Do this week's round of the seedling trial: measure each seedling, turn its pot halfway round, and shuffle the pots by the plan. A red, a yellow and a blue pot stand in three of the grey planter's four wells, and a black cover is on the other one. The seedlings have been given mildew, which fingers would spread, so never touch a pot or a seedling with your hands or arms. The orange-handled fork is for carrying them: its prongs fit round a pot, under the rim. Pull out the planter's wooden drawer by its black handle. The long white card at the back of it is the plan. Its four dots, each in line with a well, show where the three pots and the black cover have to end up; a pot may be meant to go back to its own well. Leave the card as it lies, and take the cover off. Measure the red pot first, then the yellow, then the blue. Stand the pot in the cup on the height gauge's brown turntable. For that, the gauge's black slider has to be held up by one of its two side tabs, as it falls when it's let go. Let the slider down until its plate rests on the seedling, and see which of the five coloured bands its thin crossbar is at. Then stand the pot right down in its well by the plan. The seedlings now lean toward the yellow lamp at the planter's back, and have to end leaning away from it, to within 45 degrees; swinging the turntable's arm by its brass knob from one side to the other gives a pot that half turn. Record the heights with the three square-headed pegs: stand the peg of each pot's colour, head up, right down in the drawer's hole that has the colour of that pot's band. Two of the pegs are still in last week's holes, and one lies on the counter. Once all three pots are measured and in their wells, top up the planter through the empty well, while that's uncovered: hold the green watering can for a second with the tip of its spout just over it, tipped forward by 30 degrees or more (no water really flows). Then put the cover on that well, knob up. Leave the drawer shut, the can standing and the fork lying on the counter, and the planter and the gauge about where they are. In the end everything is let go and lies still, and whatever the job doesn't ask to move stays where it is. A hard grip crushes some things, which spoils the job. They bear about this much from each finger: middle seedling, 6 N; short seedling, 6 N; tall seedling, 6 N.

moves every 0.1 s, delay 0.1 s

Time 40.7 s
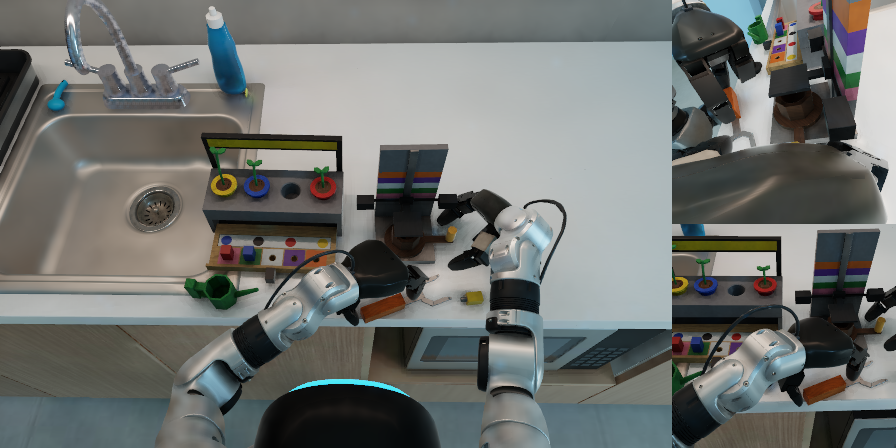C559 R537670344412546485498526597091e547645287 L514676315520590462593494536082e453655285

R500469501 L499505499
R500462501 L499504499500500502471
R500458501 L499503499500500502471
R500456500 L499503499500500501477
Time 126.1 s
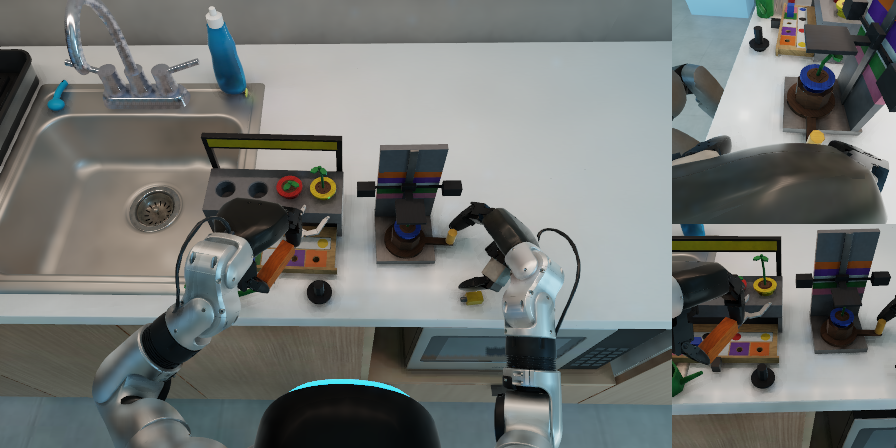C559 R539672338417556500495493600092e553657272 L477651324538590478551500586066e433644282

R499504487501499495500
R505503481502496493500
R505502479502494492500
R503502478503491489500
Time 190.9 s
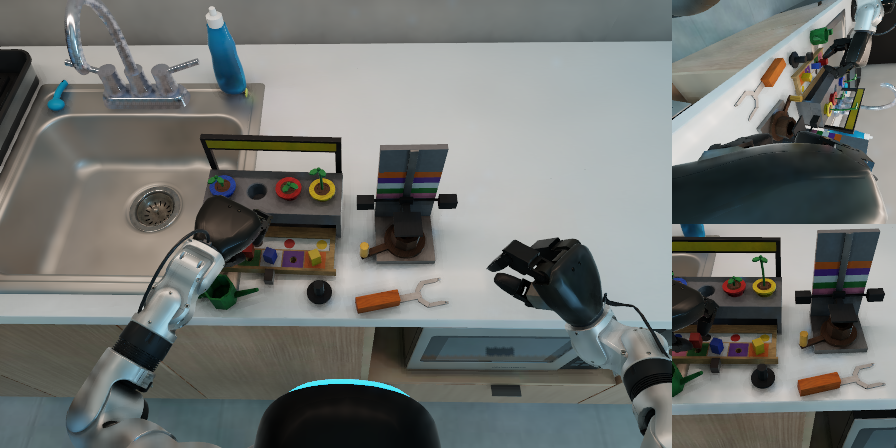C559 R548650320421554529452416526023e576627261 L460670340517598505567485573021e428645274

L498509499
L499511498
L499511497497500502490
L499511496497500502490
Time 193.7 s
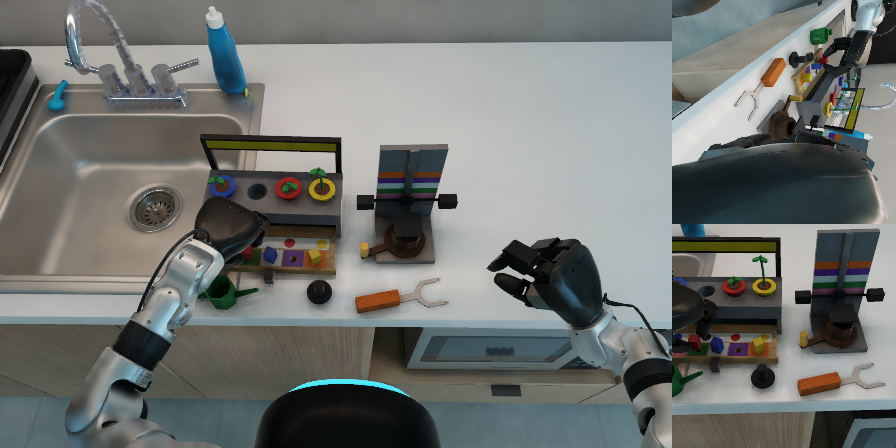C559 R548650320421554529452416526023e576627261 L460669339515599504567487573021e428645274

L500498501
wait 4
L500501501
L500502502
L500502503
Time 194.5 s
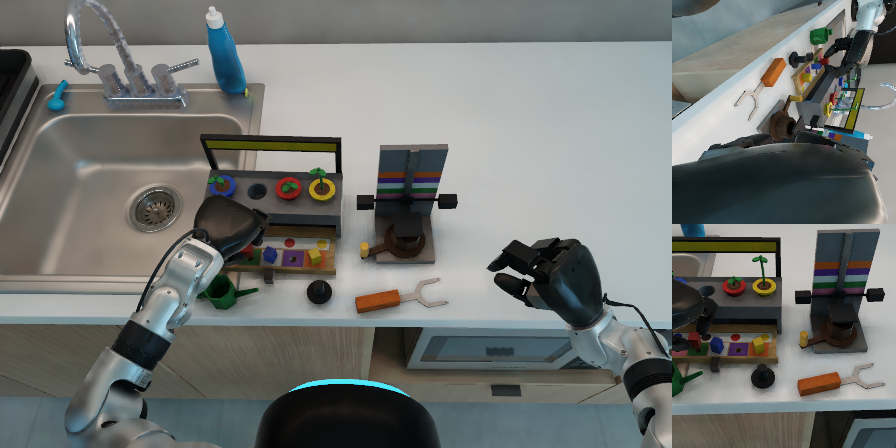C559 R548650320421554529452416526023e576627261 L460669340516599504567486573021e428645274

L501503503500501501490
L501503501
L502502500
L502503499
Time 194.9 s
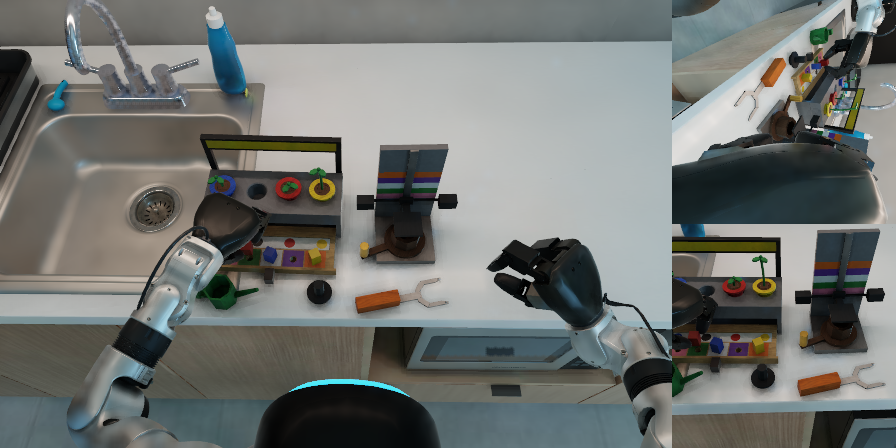C559 R548650320421554529452416526023e576627261 L460669340516599504567486573021e428645275

L501504499
L501505499
L500506499
L500508499
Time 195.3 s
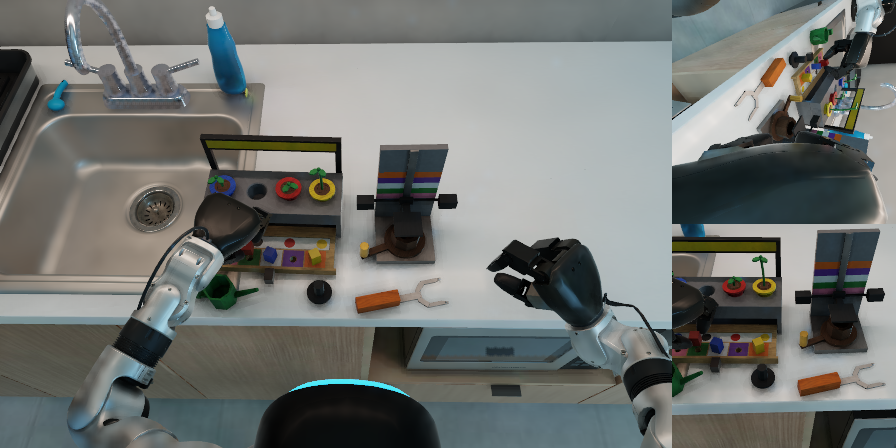C559 R548650320421554529452416526023e576627261 L460669341516599505567485573021e428645275

L500509499
L501509498
L501511497
L501511497498500502490
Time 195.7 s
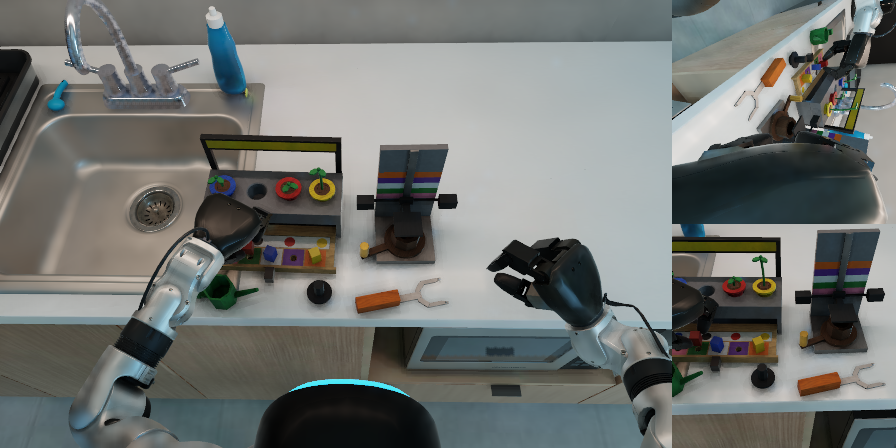C559 R548650320421554529452416526023e576627261 L460670341517598507567484573021e428645275

L501511496497500502490
L501511495496501502490
L500510495496501502490
L500510495496501502490
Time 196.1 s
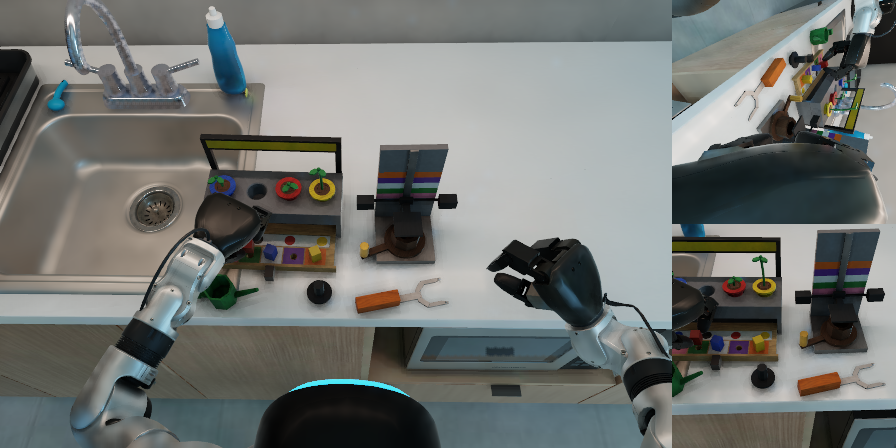C559 R548650320421554529452416526023e576627261 L460670342516598508567483573021e428645275

L500510495496501502490
L500510495496501502490
L500509495496501501490
L500509495496501501490
L500509495496501501490
L500509495496500501490
L500509495496500501490
L500509495497500501490
L500509495496500501490
L500509495496501501490
L500501495496501501490
L500493495497500501490
L500493496
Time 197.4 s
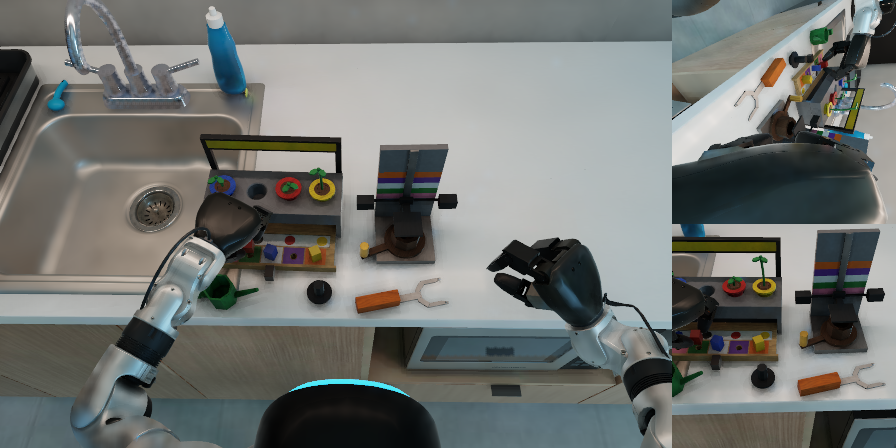C559 R548650320421554529452416526023e576627261 L460670341514599505568486572021e428645275

L500494498
L500495501
L500495501
L500495502
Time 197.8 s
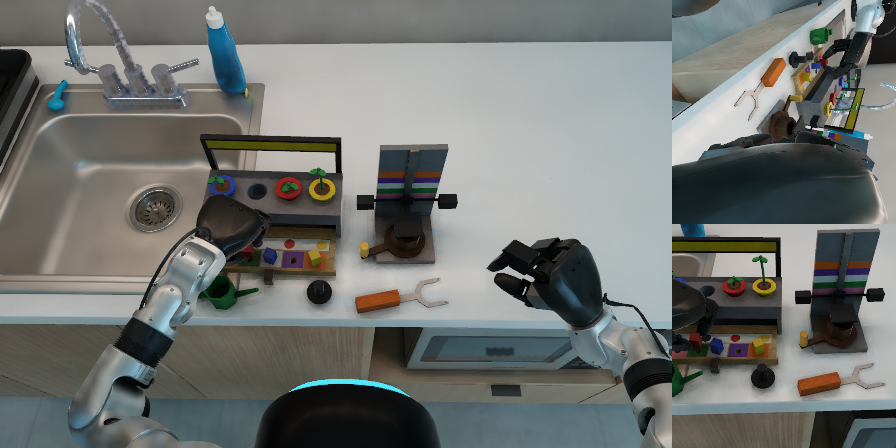C559 R548650320421554529452416526023e576627261 L460670340514599503567489573021e428645275

L500494502
L500495502
L500496501
L501497501
hold
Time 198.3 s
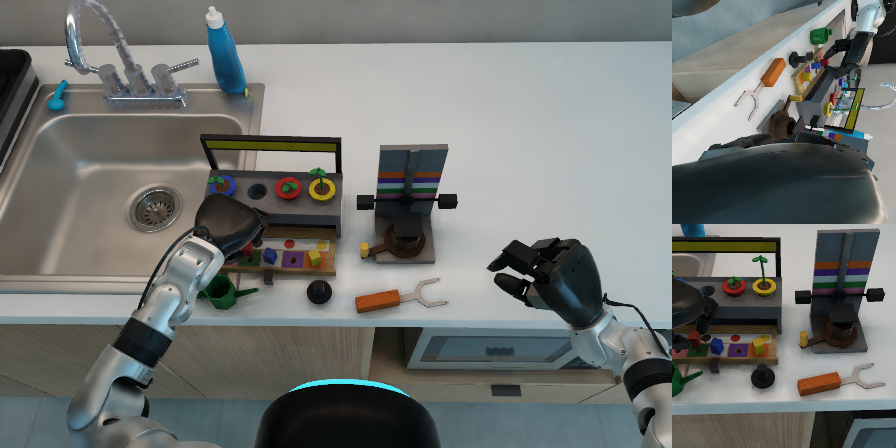C559 R548650320421554529452416526023e576627261 L460669340515599504567487573021e428645275

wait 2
L500500499
L500501498
L500501498
L499502497
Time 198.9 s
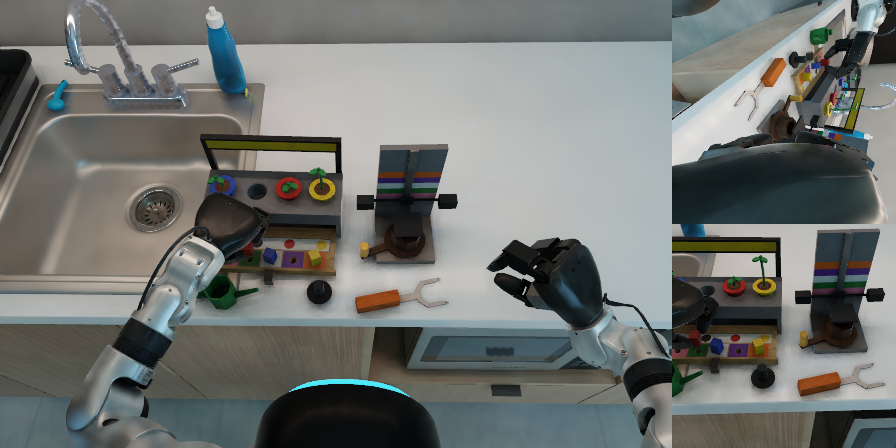C559 R548650320421554529452416526023e576627261 L460669340515599504567487573021e428645274

L498502497
L499502497
L499502497
L499502497
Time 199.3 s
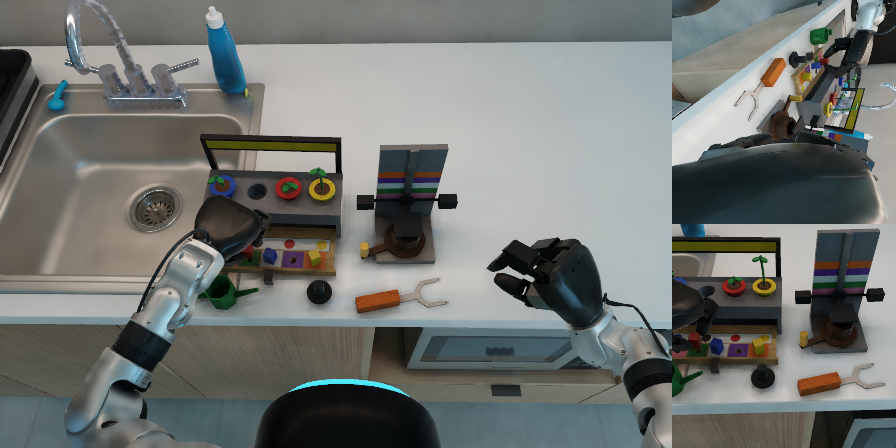C559 R548650320421554529452416526023e576627261 L460669339515599504567486573021e427645274

L499502498
L499501499
L498503500
L499505499
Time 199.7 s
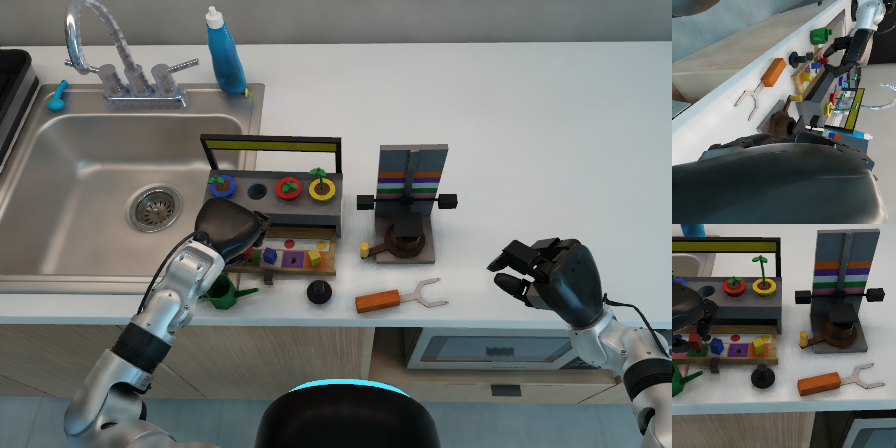C559 R548650320421554529452416526023e576627261 L460669339515599505567486573021e427645273

L498506499
L499507499
L499507500
L499508499
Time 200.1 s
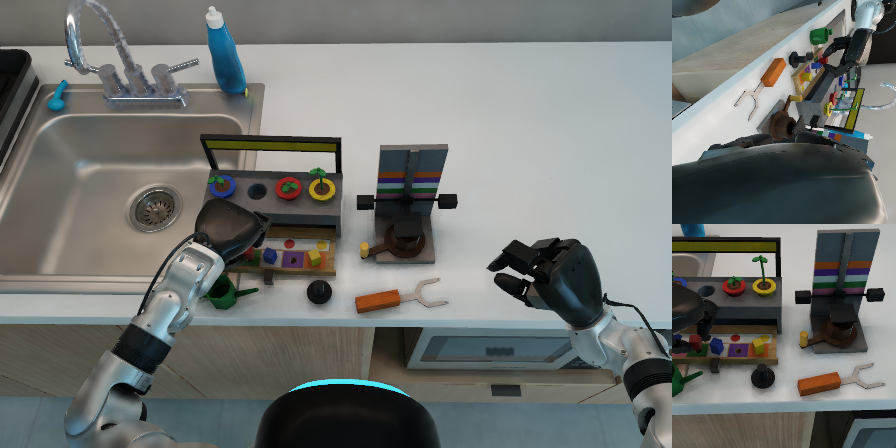C559 R548650320421554529452416526023e576627261 L460670339516599505567485573021e427645273

L498509499
L498510499
L498510499
L499509498
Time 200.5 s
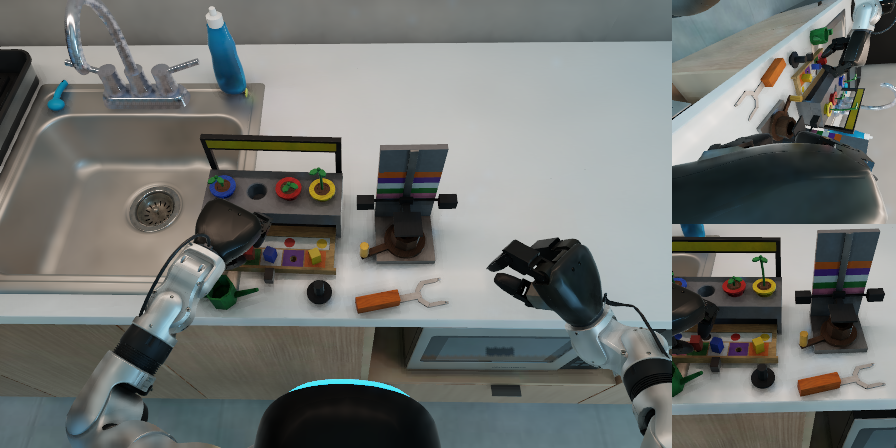C559 R548650320421554529452416526023e576627261 L460671339516599505567485573021e428646273

L499506498
L499505498
L499504498
L499504498
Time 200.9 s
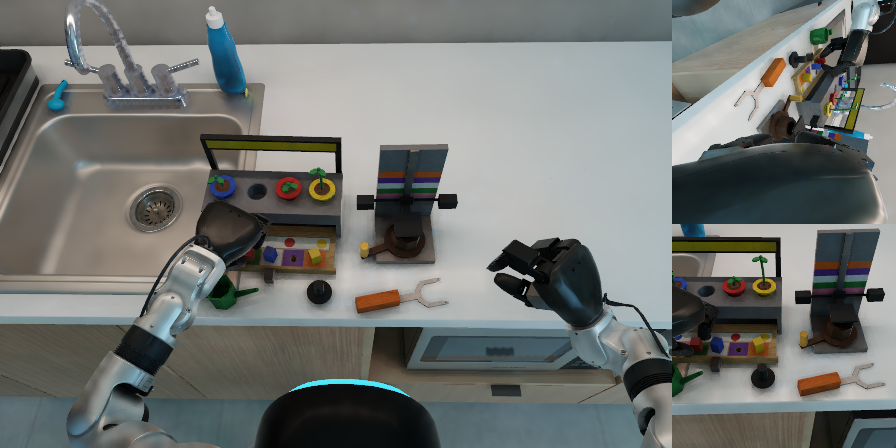C559 R548650320421554529452416526023e576627261 L460672339516599505567485573021e428646273

L500504499
L500503499
L500503499
L500502499
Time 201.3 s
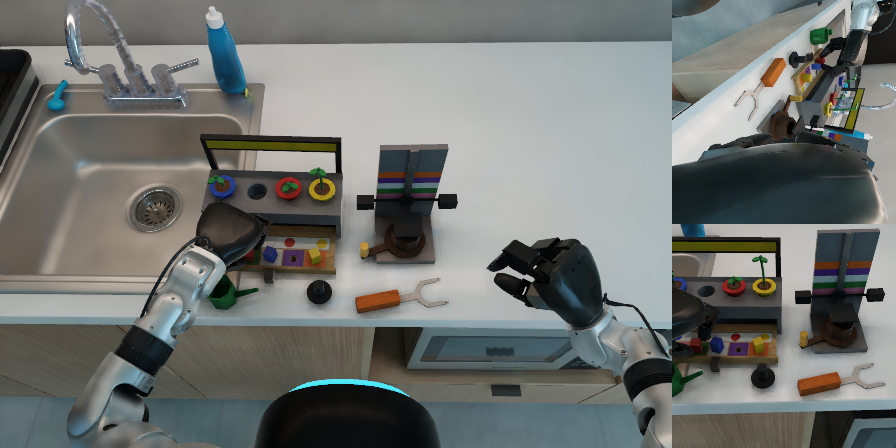C559 R548650320421554529452416526023e576627261 L460672339516599505567485573021e428646273

L500502499
L500502499
L500502499
L500502499
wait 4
L500501499499500500515
L500501499499500500515
L500501499499500500512
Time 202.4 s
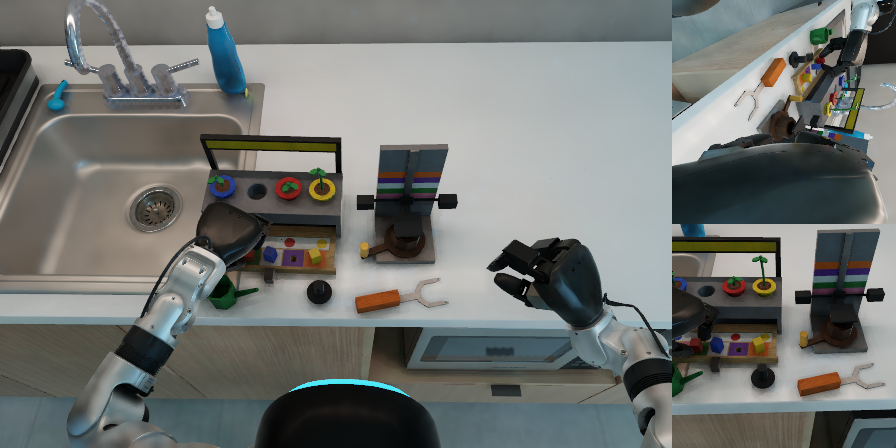C559 R548650320421554529452416526023e576627261 L460674338514599502567489573024e428646273

L500495503502500499508
L500495503502500499507
L500495503502500499506
L499496502502499499505
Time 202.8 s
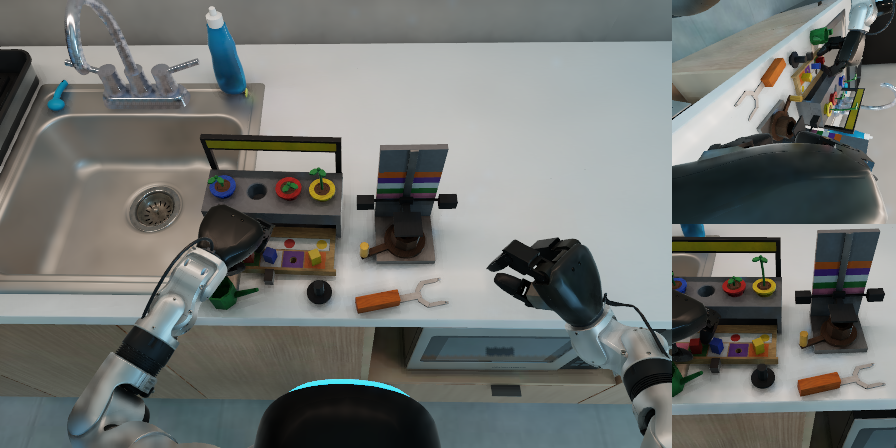C559 R548650320421554529452416526023e576627261 L460674338515599503567488573026e428646273

L500489502502503500505
L500483501501507500505
L501483499499512501505
L502487497498515501505
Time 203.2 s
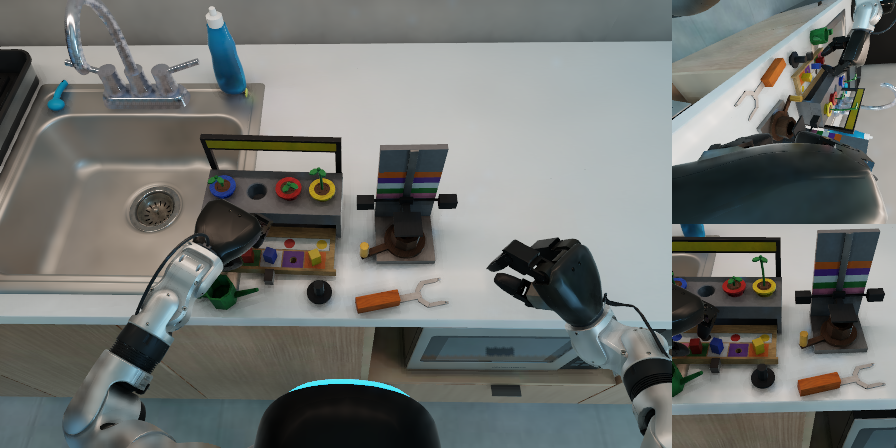C559 R548650320421554529452416526023e576627261 L459669338513599503574488567027e427643274

L501490497497517501500
L502490496497518501500
L502495496497512500500
L502499497498506499500
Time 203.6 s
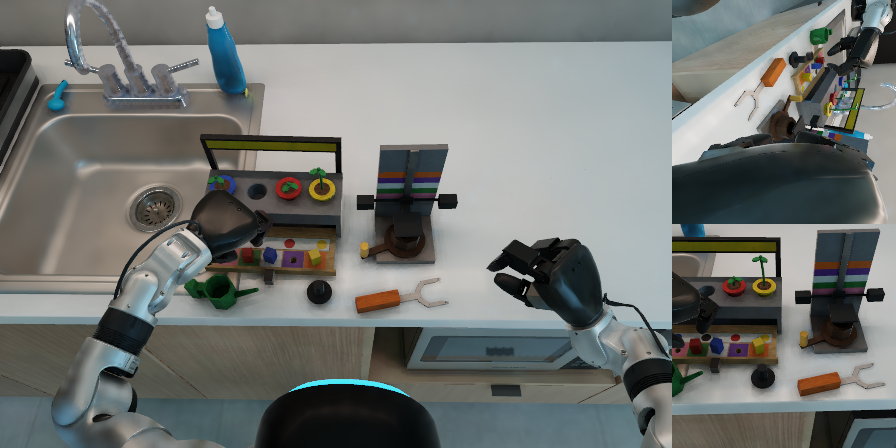C559 R548650320421554529452416526023e576627261 L459666337511599498584491554027e426640276

hold
hold
L501498500
L501498500
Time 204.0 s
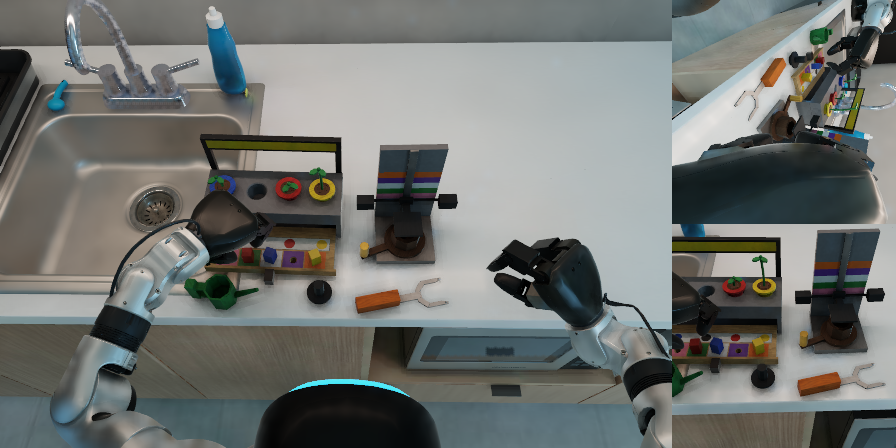C559 R548650320421554529452416526023e576627261 L460666337512599498584491553027e426639276

hold
hold
hold
hold
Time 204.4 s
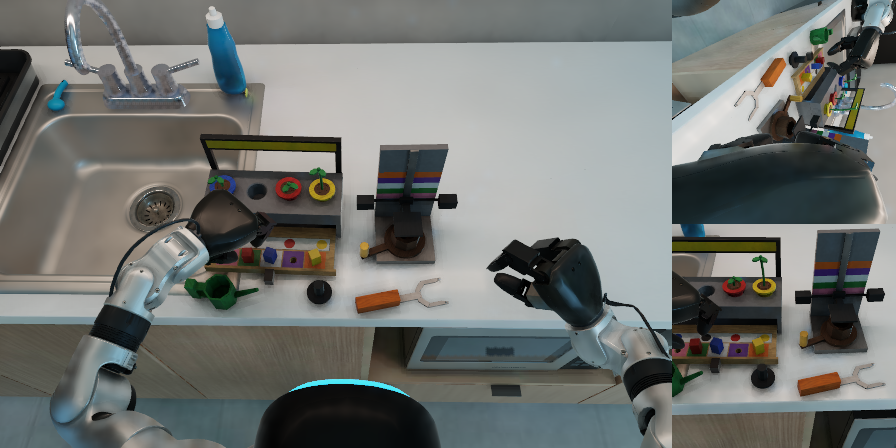C559 R548650320421554529452416526023e576627261 L460666337513599497584491553027e426638276

L502491497503506503500
L505482495505512506500
L508484492507517508500
L510492491507519509500
L508502491507520510496
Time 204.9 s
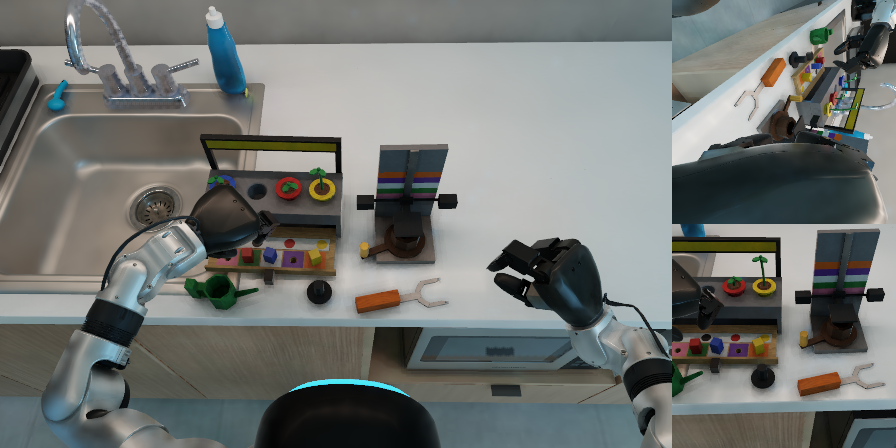C559 R548650320421554529452416526023e576627261 L462661335506600503592493538027e425636277

L507504491507520511500
L507507491507520511500
L506509491508519511500
L507510491508520511500
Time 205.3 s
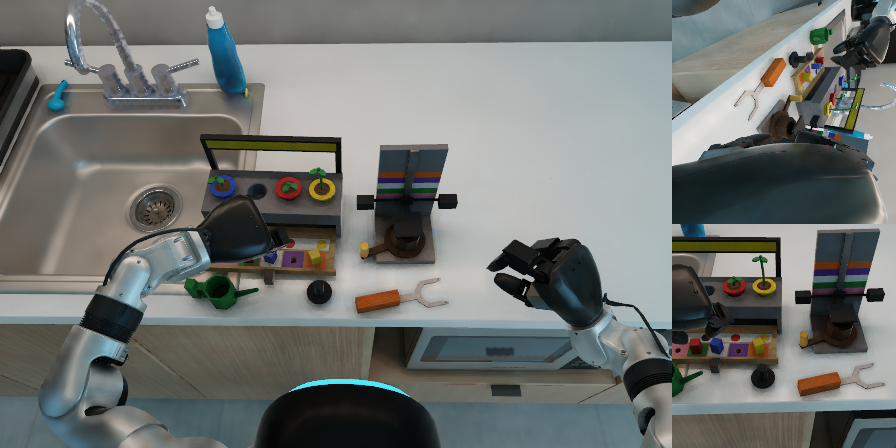C559 R548650320421554529452416526023e576627261 L464662332497599512599501515027e425634277

L508511491508520511500
L507516492508519511500
L507522491507519510500
L505530495506516509500
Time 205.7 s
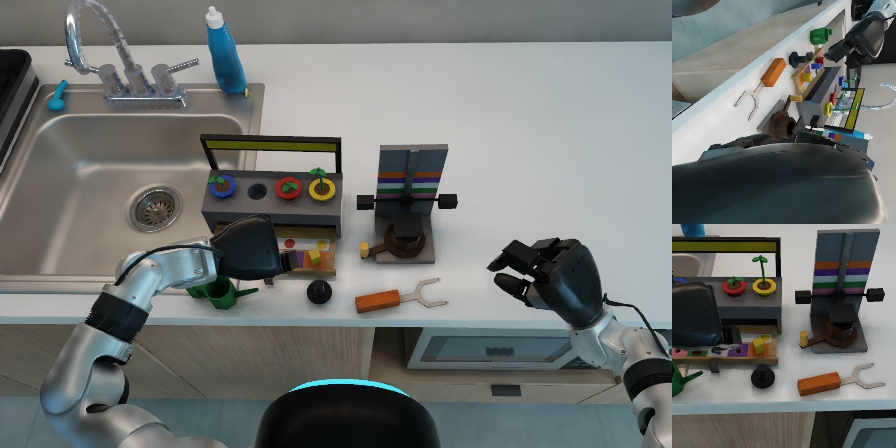C559 R548650320421554529452416526023e576627261 L467666329490597523599512493027e426635278

L503537497505513508500
L499534501503507505500
L496527504502502503500
L496516504
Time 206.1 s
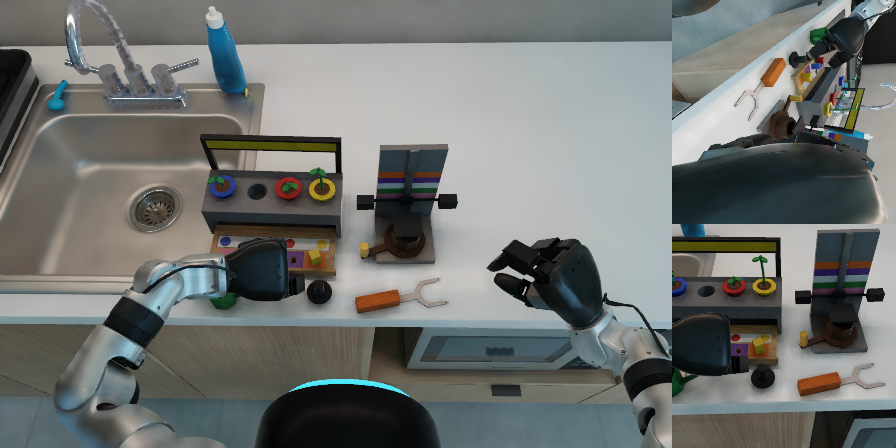C559 R548650320421554529452416526023e576627261 L468676329488595529597518482027e427638278

L498510501
L498505500500500501482
L499504500500500501482
L499504500500500501486
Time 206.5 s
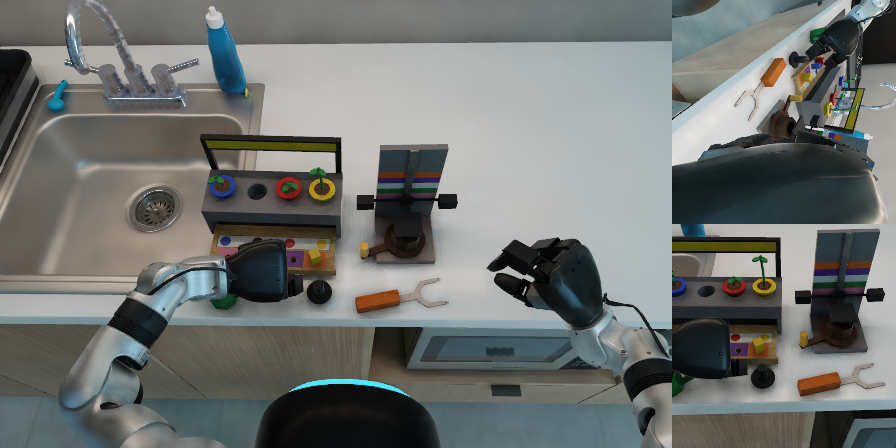C559 R548650320421554529452416526023e576627261 L467678329488595529597518482015e428639279

L499503500
L499503500
L499503499
L499502509505498497504
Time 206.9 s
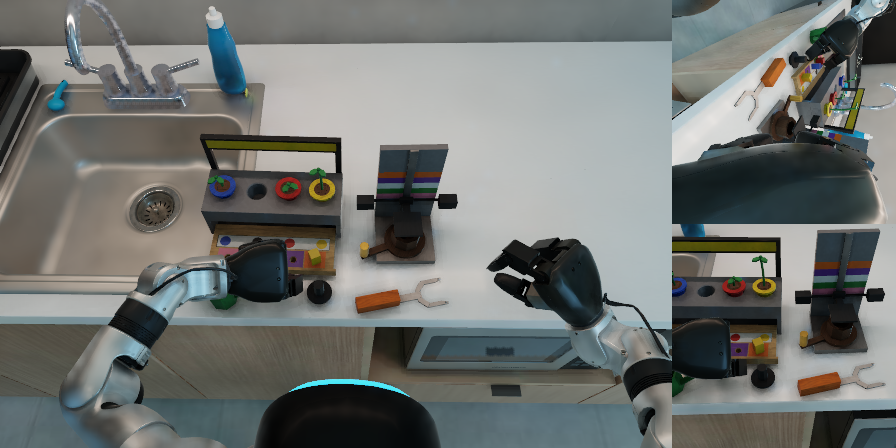C559 R548650320421554529452416526023e576627261 L467678329488595529597518482015e428639279

L500501519510496493500
L500501526514495491500
L500501525514495491500
L500501519511497493500
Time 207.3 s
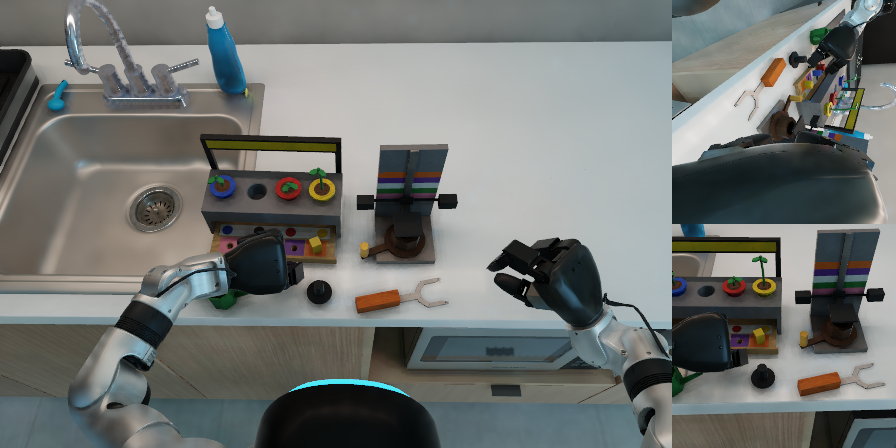C559 R548650320421554529452416526023e576627261 L468678337495591542599511489014e430642279

L499500515509497494500
L499501513507498495500
L499500512506498496500
L499500510505498497500
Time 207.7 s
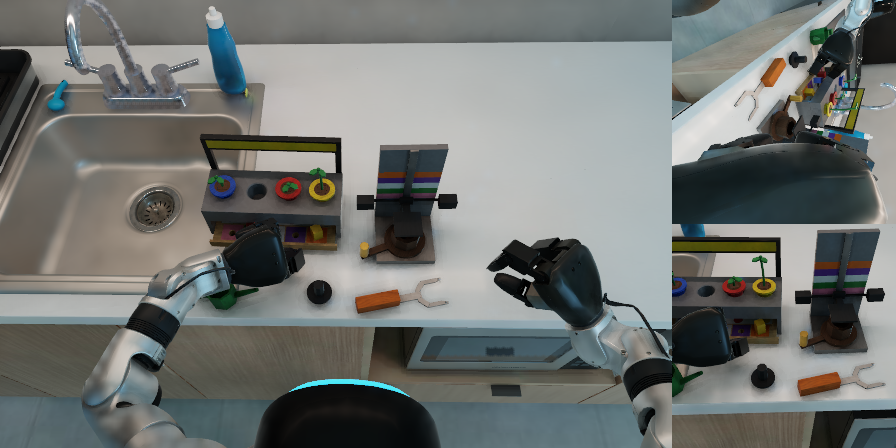C559 R548650320421554529452416526023e576627261 L468678342500586551600505493013e432644280

L499500509505498498500
L499500509505498497500
L500500509505498497500
L499500508504499497500
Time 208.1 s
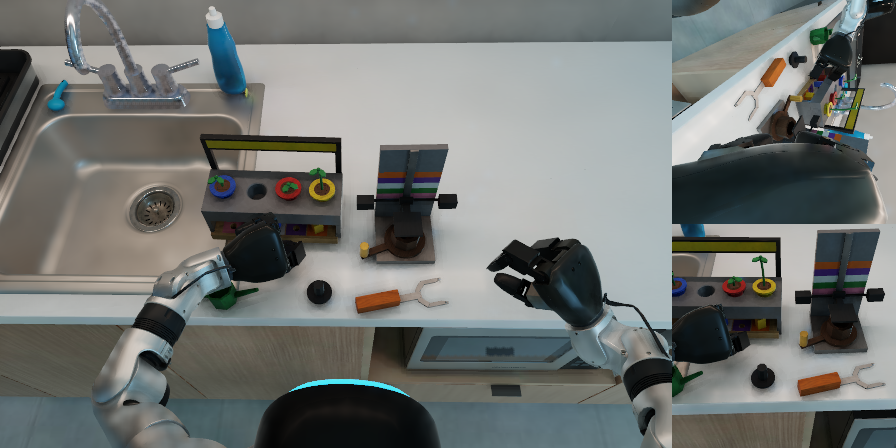C559 R548650320421554529452416526023e576627261 L469678345501583556600501495013e433646281

L499500505
L499500502
hold
hold
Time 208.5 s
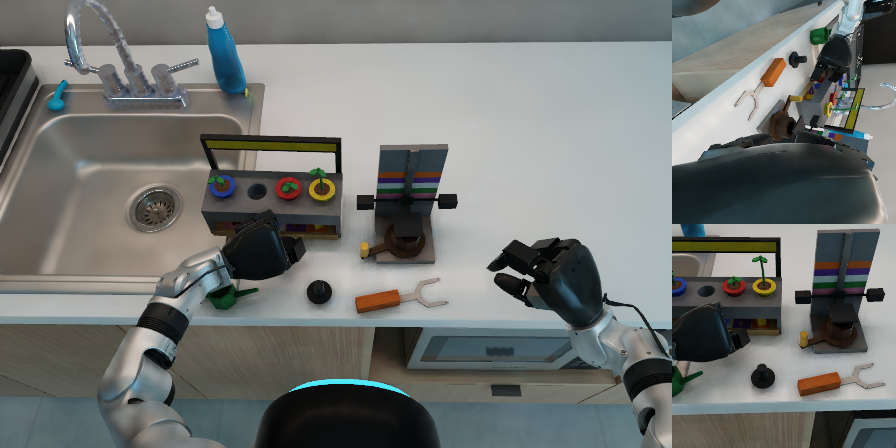C559 R548650320421554529452416526023e576627261 L469678346503582557600500495013e434646281

L499500501500499501521
L499500501500499501521
L500499501500500501515
L501499500501500500510
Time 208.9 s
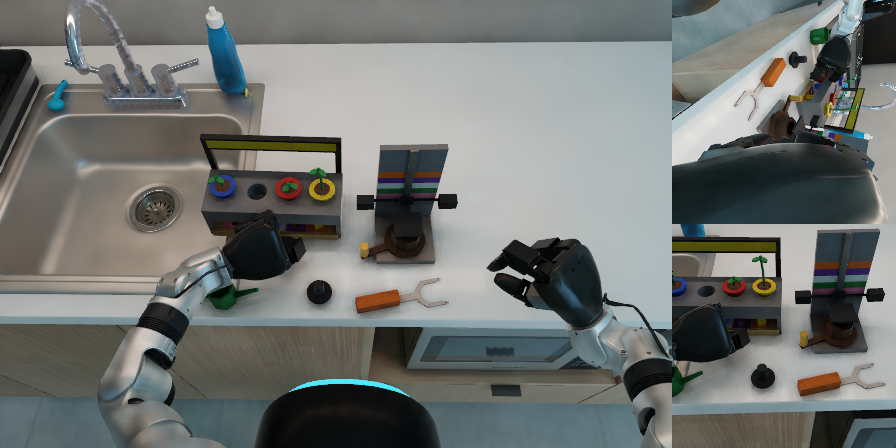C559 R548650320421554529452416526023e576627261 L468679347502582557600501496021e434646281

L501499500500500500508
L501498500501500500506
L501499500500500500505
L501499500500501500505
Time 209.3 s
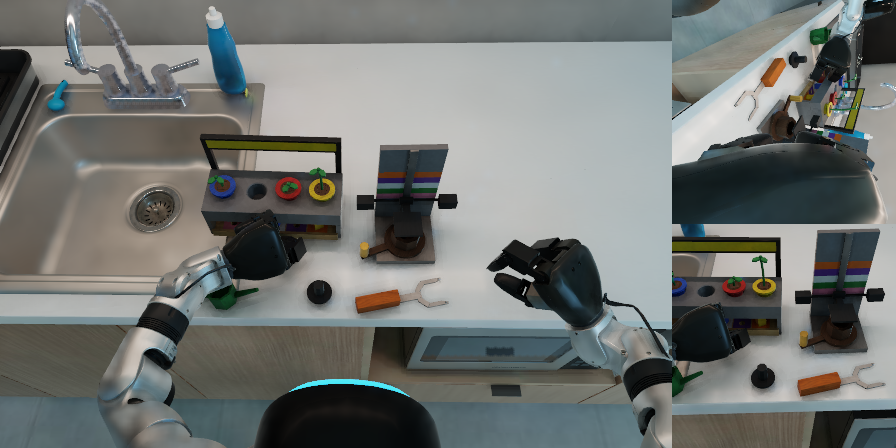C559 R548650320421554529452416526023e576627261 L468679347501582557600501496024e434646281

L501499500500501499505
L500490493500501499505
L499480486500501498505
L489474482496501497505
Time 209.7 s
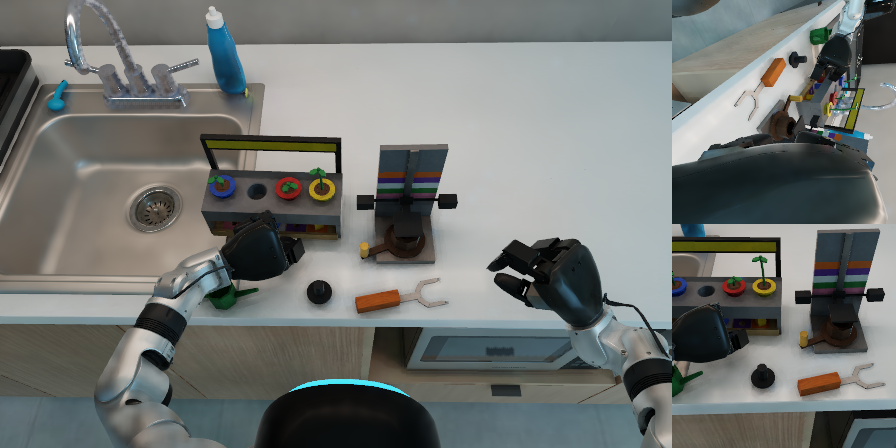C559 R548650320421554529452416526023e576627261 L467677344500582557600503496025e432644280

L479473483493501496500
L481483488493501497500
L481486487491502496500
L477486486490502497500
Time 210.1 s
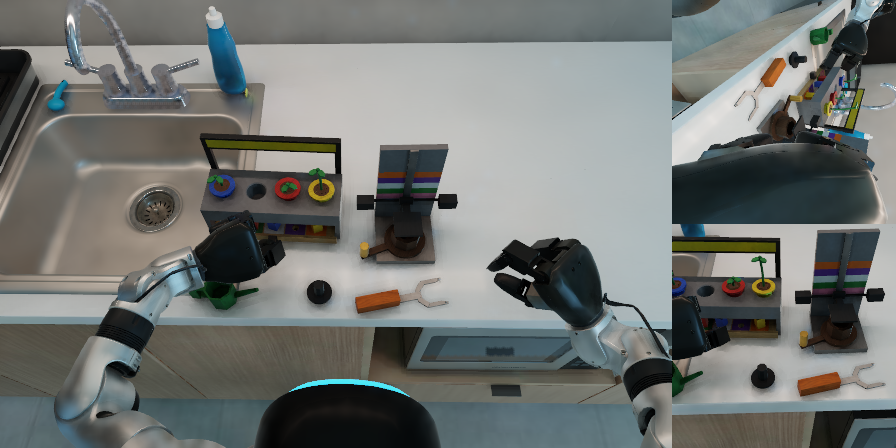C559 R548650320421554529452416526023e576627261 L460670339502586550600501494025e426639276

L476486489491500498500
L477488486489501497540
L476488483487501496540
L476490484488501497540
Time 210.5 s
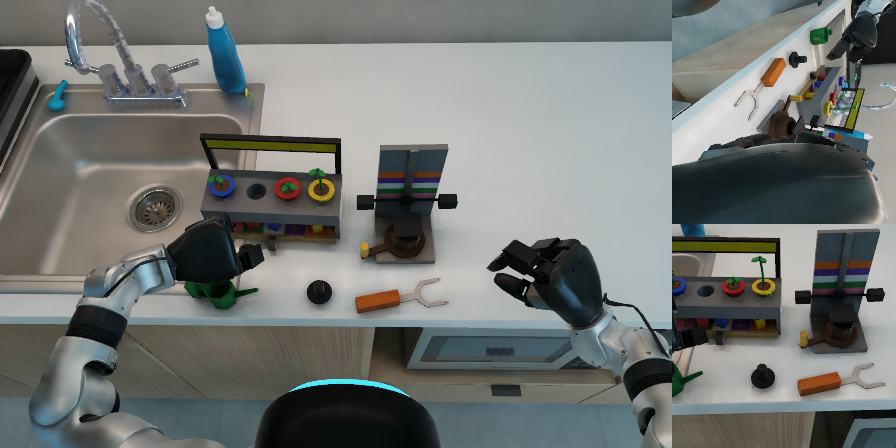C559 R548650320421554529452416526023e576627261 L450666335502592540600501493044e423633274

L485496481486501496538
L490500480486501497530
L491501479486500497522
L495500487491500497514
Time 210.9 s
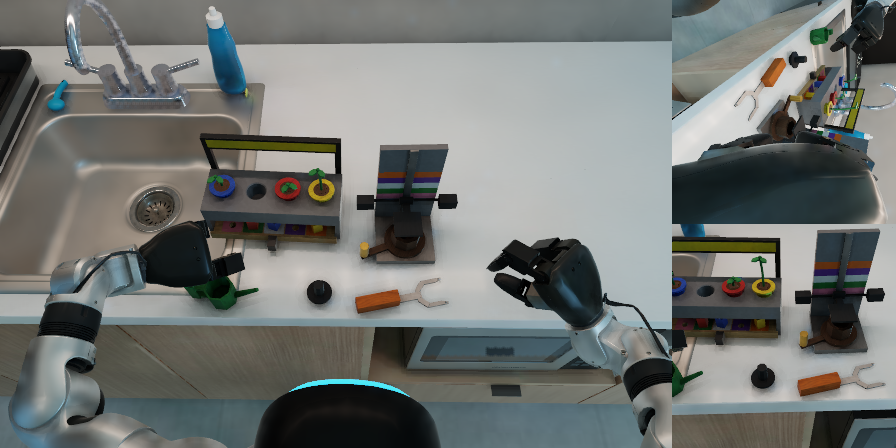C559 R548650320421554529452416526023e576627261 L446665328504597525600498491072e422629273

L499501490492500497510
L501502491493500498508
L502503490493500498506
L501502491494500498505
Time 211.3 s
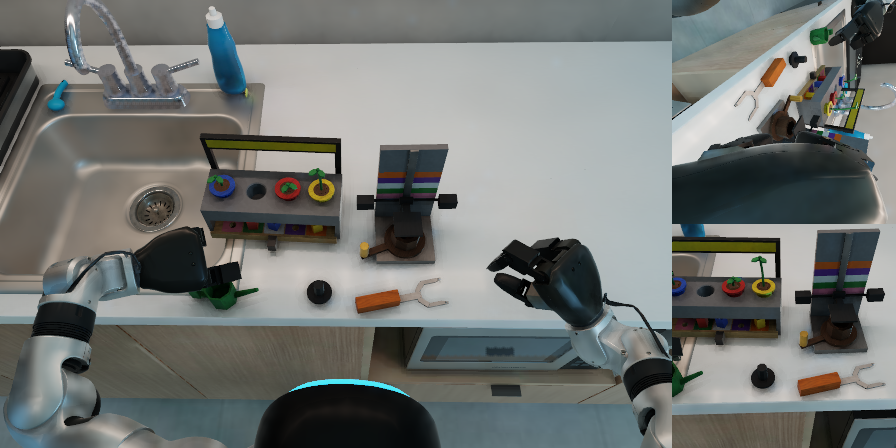C559 R548650320421554529452416526023e576627261 L445666325505599516600497491077e422628273

L501503491494500498505
L501503491493500498505
L501503491493500498505
L500502493495499498500
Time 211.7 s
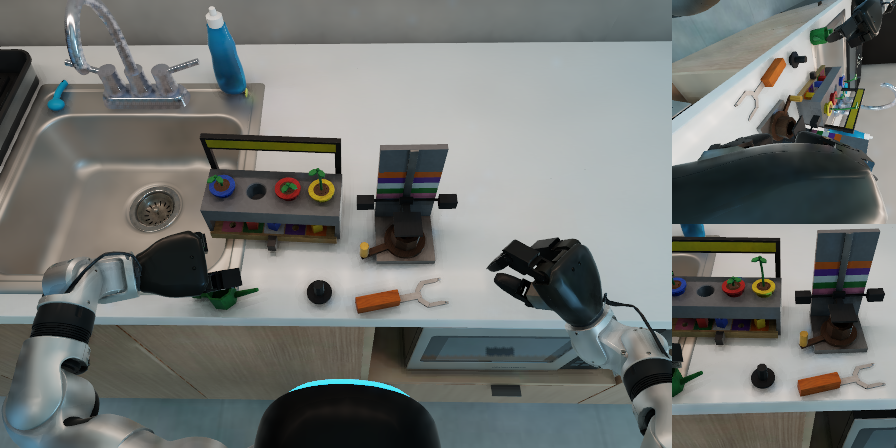C559 R548650320421554529452416526023e576627261 L446667321505599509599496489078e421628273

L500500497498499498500
hold
hold
hold
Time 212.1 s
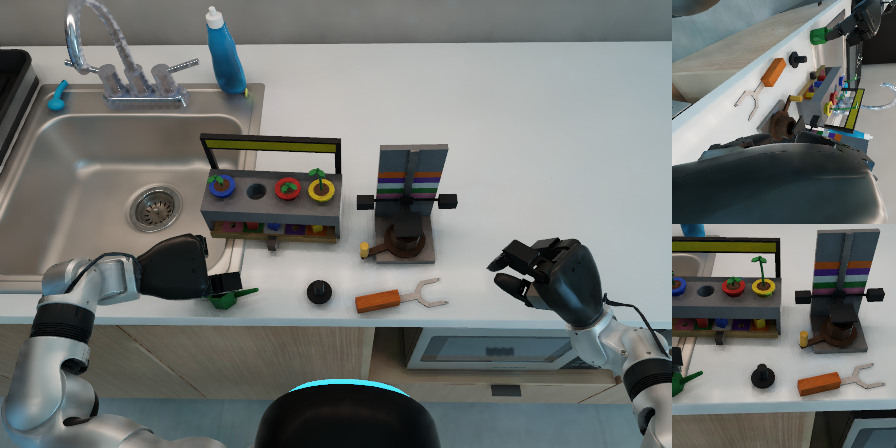C559 R548650320421554529452416526023e576627261 L446667321506600508599495490078e421629273

L500506500
L500512500
L500515501
L497516501
L498512501
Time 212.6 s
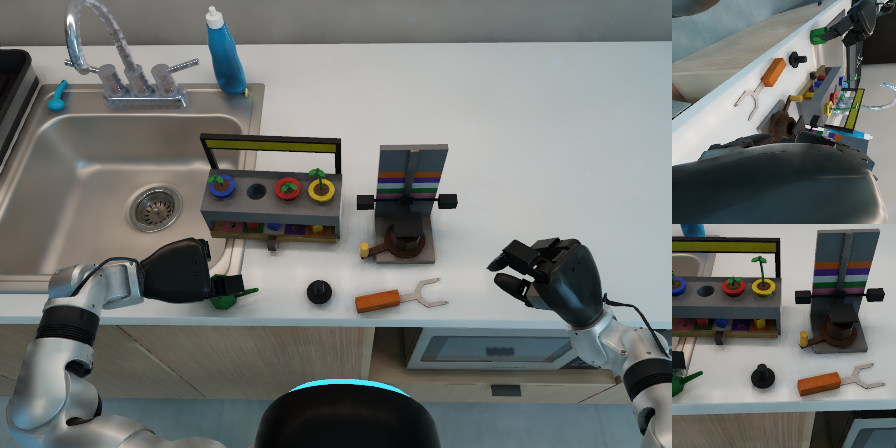C559 R548650320421554529452416526023e576627261 L447671321508599508599493490078e422630273

L498509500
L498505500
L498504500
L499503500499500501476
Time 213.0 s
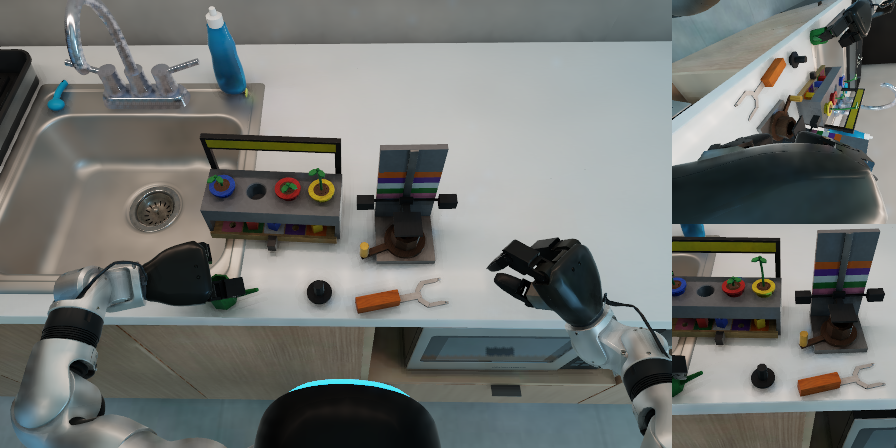C559 R548650320421554529452416526023e576627261 L446673321508599508599493490078e422631273

L499502500499500501476
L498502500500500501481
L498502500500500501489
L499502500500500501489
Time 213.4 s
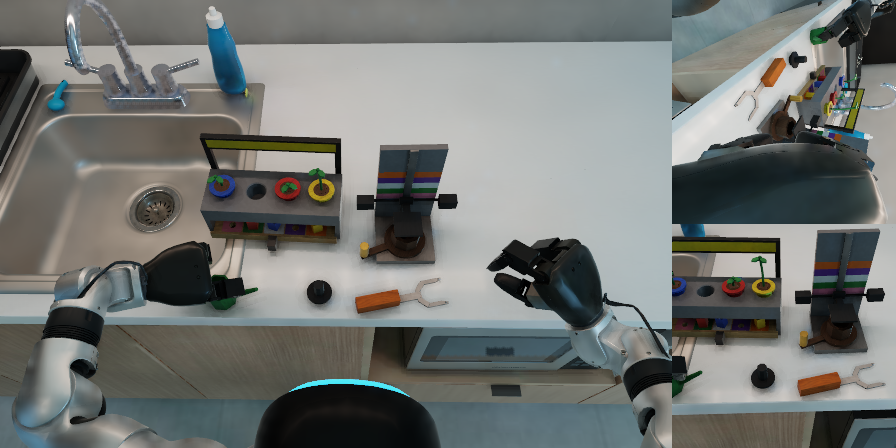C559 R548650320421554529452416526023e576627261 L446673321508599508599493490070e422631273

L499502500500500501489
L500492501499497502490
L500484502499494502490
L503480504498488503490
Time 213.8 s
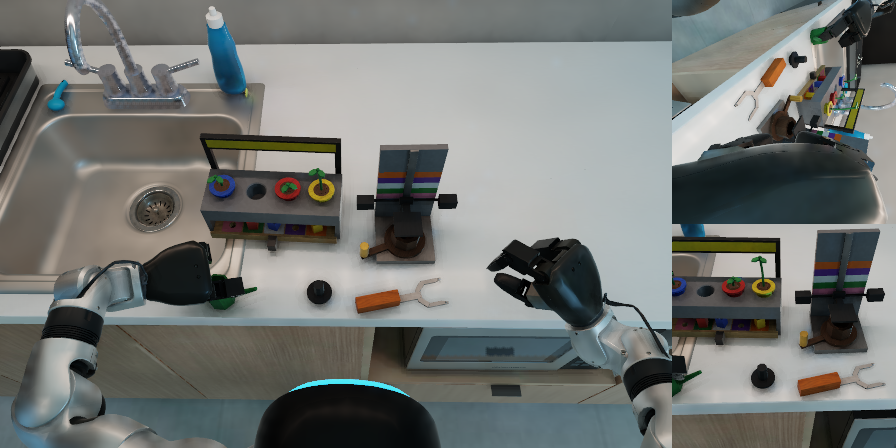C559 R548650320421554529452416526023e576627261 L445672321503600506600498494070e422630272

L508479507499484501490
L509482508498481502490
L509482509499480502490
L509482509499479502490
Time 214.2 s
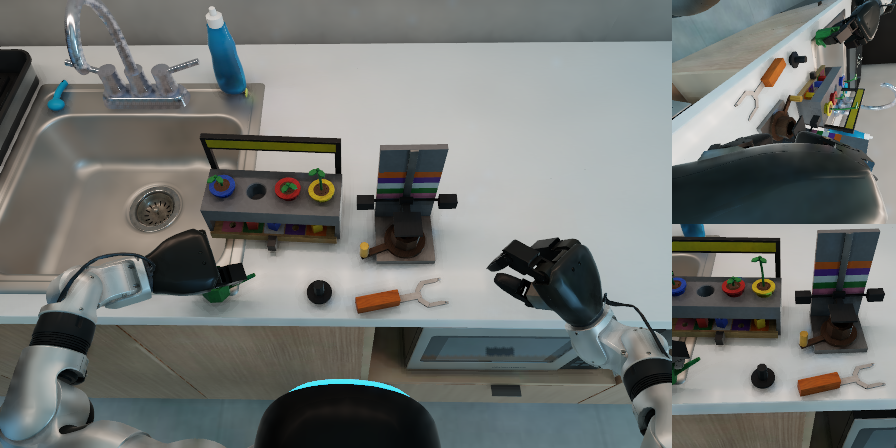C559 R548650320421554529452416526023e576627261 L446668323495600503599505515070e420629270

L509483509499479503490
L509483510498479503490
L509483509498480503490
L507484509498479503490
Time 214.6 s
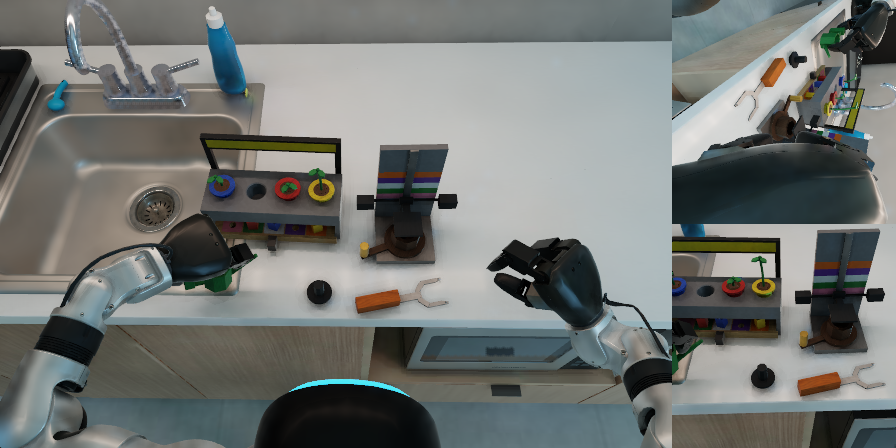C559 R548650320421554529452416526023e576627261 L448663326486599496590514541070e420628269

L508484509499479503490
L507484509499479504490
L506484509499479504490
L505485509499479504490
